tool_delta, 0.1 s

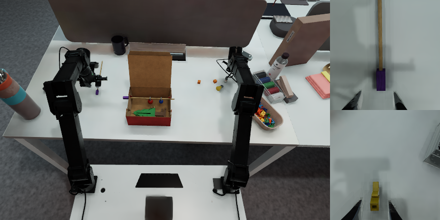R 440 827 801, 46 74 49, 72 1 -69, 26. L -353 816 663, -1 98 20, 100 0 5, 31. Camera 871, 2 84 54, 100 -3 0

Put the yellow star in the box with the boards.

R497499510500499499499 L500500500500500500499
